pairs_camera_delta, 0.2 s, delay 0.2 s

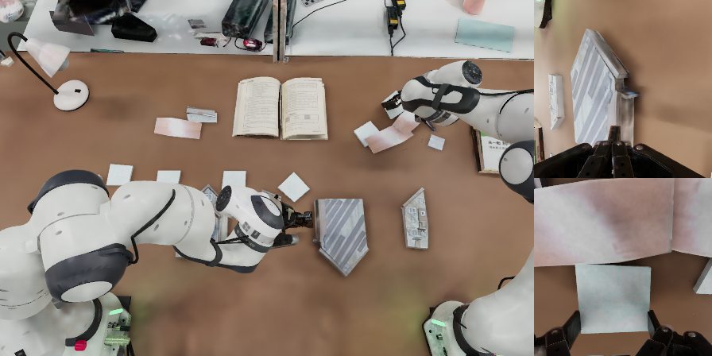R 458 -288 1287, -29 0 96, -78 59 -23, 77. L 131 144 1083, 68 28 68, -73 26 63, 0. Camera 1129, -1 -38 -93

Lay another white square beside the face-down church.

R: position x=-22 y=-29 z=-2 rotation rx=+0.0 ry=+0.1 rz=-0.1 grip=-40 | L: position x=+0 y=+0 z=+0 rotation rx=+0.0 ry=-0.1 rz=+0.0
